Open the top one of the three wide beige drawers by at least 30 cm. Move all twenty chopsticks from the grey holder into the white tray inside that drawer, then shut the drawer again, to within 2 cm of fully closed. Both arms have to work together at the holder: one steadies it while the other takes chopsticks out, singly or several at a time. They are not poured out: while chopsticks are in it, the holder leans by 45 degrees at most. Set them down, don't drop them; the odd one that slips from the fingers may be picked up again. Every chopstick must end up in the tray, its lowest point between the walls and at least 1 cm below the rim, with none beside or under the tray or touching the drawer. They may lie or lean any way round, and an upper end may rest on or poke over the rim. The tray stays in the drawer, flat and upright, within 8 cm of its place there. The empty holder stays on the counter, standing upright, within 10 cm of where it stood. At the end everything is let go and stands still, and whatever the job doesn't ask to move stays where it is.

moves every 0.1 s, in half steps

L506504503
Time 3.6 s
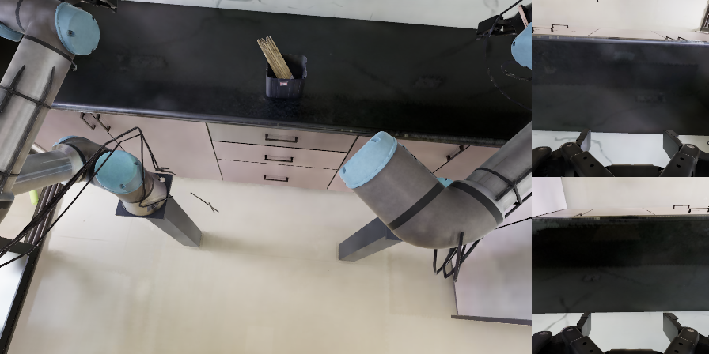C569 R652659405505587548401499512088 L395659429504588548400500508087

L522518515498504502500
L549540532495510507500
L583570551492516513500
L622600565488524520500
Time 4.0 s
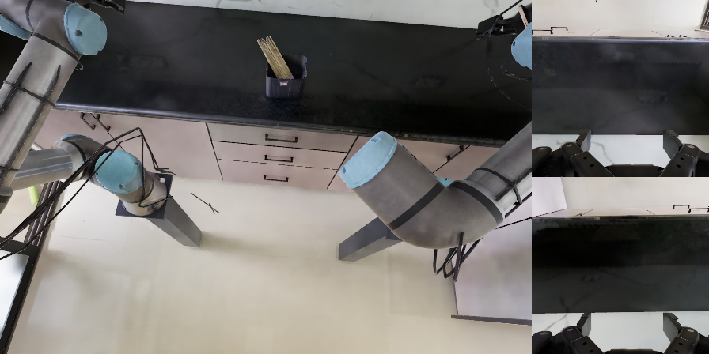C569 R652659405505587548401499512088 L400663432503589546401498511087

L661630571487530526500
L698660566486536530500
L664630549489530526500
L686650534492534529500
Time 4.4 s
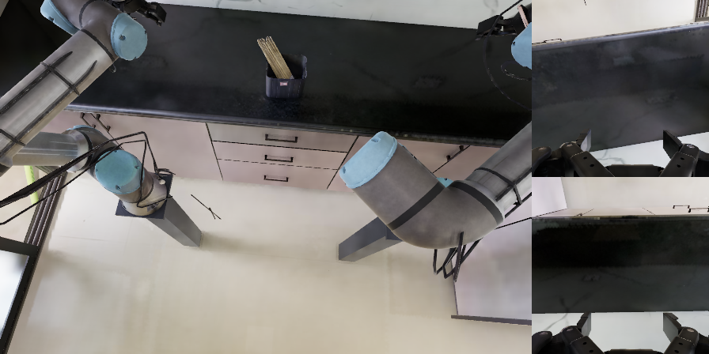C569 R652659405505587548401499512088 L421679440499591541404488525087

L710670515495540535500
L670638506496532529500
L698664484499540534500
L714682457501546538500
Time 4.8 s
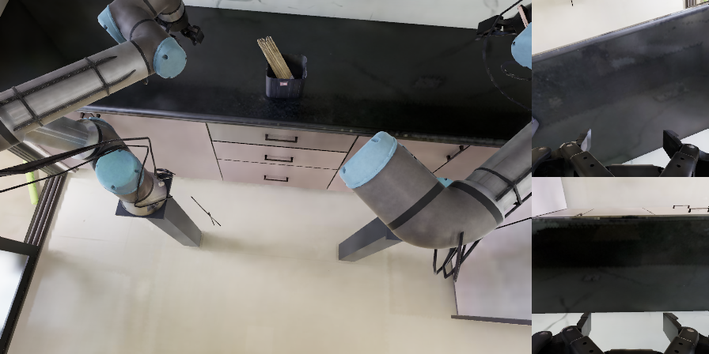C569 R652659405505587548401499512088 L443697442493592539411477539087

L674650459502538532500
L691670430507546535500
L695684404511552539500
L654648415510542531500
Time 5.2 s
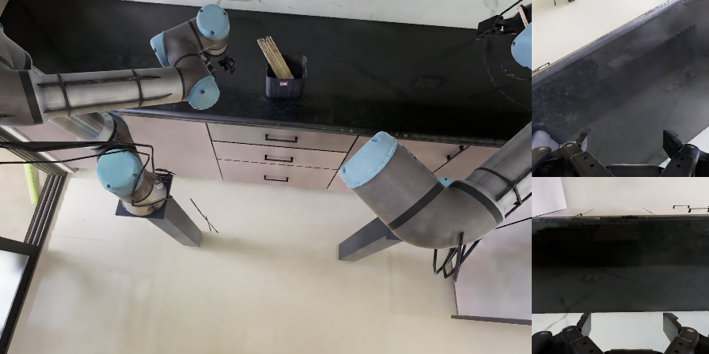C569 R652659405505587548401499512088 L463715436488590542422465552087

L659664388515550534500
L654670367519554536500
L619634389516544528500
L616642370522550529500
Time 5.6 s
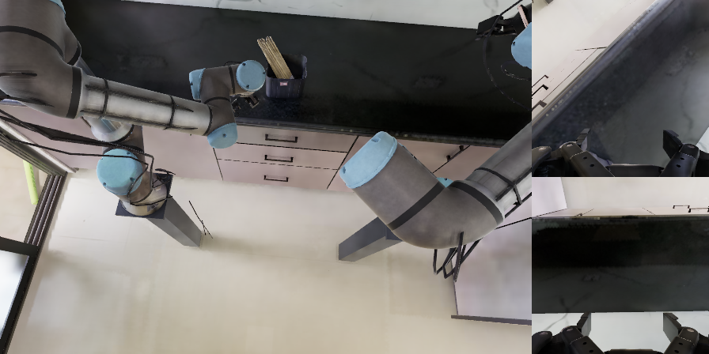C569 R652659405505587548401499512088 L485737421485584551443450565087

L604642357526554529500
L598646344530560528500
L585642337532562528500
L570630343533562524500
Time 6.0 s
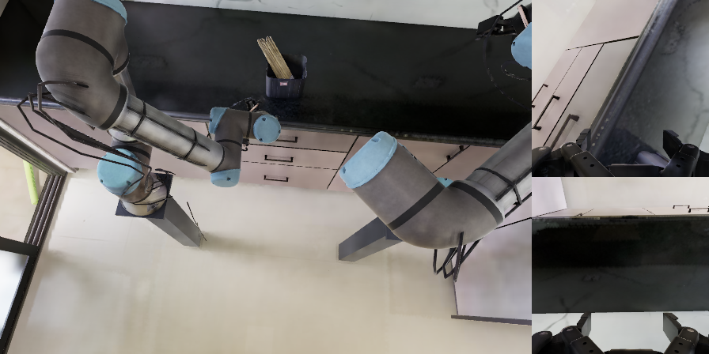C569 R652659405505587548401499512088 L497754403489576564465437569087

L554612358531558520500
L538590378528550516500
L527570402522542511500
L517548429517530508500
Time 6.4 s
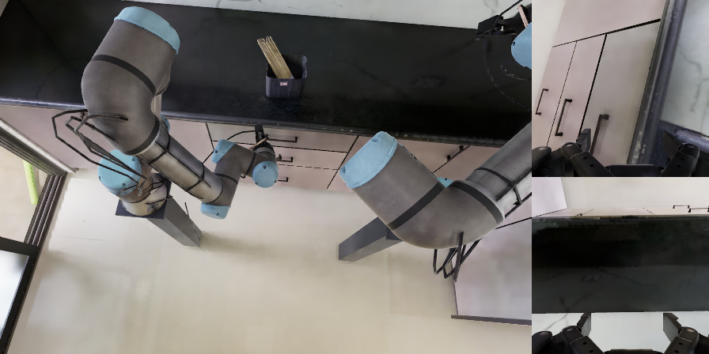C569 R652659405505587548401499512088 L502766388498568574485427567087

L510530456511520505500
L505516475506512503500
L502508488504506501500
L501504494
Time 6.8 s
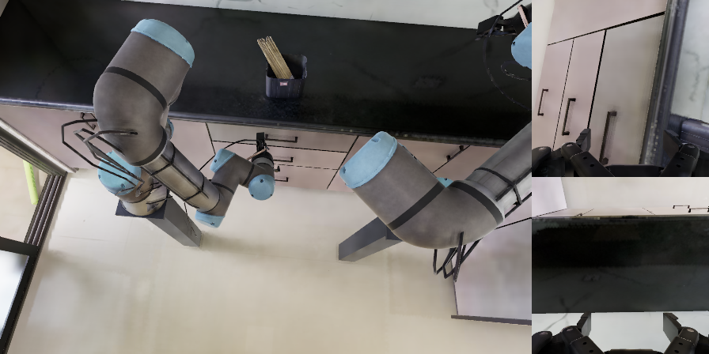C569 R652659405505587548401499512088 L503768384502565576491425565087

L502502498
hold
hold
L514508502
L547528508502508502500
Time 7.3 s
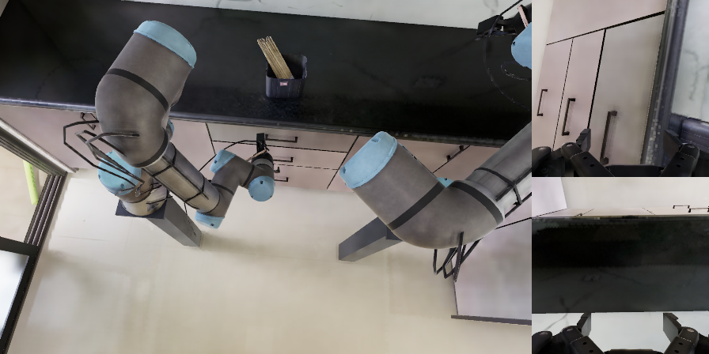C569 R652659405505587548401499512088 L503769383502565576491424564087

L589560520507514505500
L624594536511520511500
L638622552516524512500
L629632562518524514500
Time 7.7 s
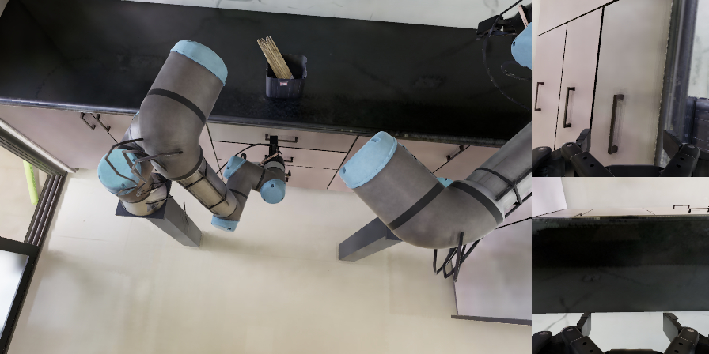C569 R652659405505587548401499512088 L516778387506562579499421562087

L600616557516520512500
L566584544511512509500
L538552529507508505500
L518528516
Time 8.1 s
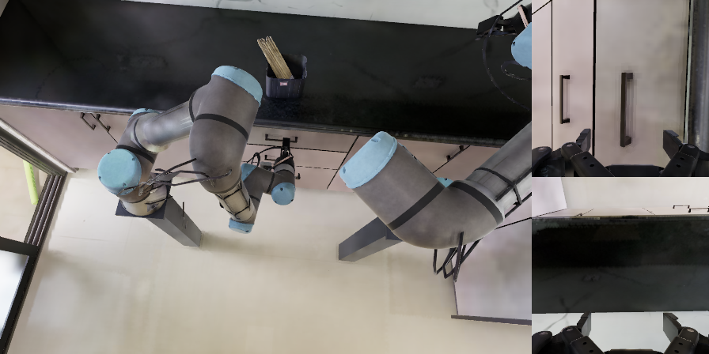C569 R652659405505587548401499512088 L526790392509558581506418557087

L509514509
L505506505
L503502504
hold
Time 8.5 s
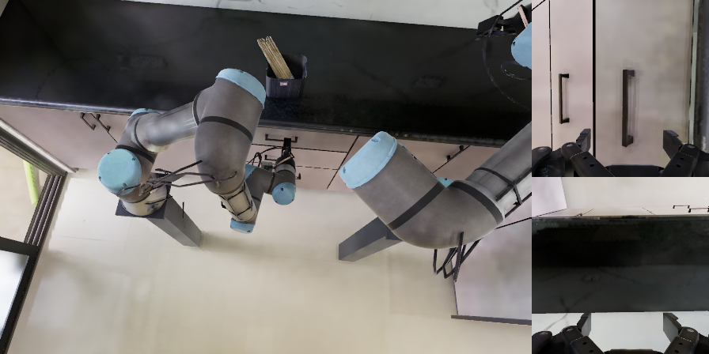C569 R652659405505587548401499512088 L527791393509557581507418557087

hold
hold
hold
hold
R492506503498502502500 L499506508500500500460
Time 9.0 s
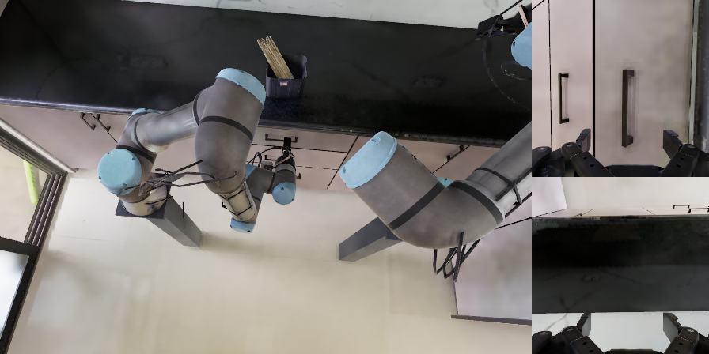C569 R652659405505587548401499512088 L527791393509557581507418557087

R483510508495506505500 L498514518500500500460
R475516511493508507500 L499520526500500500460
R472518514491510509500 L500528532
R470520516491510509500 L501530536500500500460
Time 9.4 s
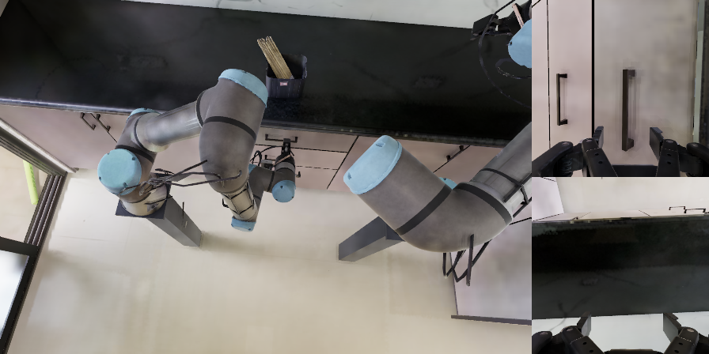C569 R650661406504589546401496515088 L527793396509557581506418557054

R470518516491510511500 L501532538500500500466
R468520516491510511500 L499532538500500500479
R472516516493508509500 L499528534500500500479
R472518516493510509495 L500526532500500500489
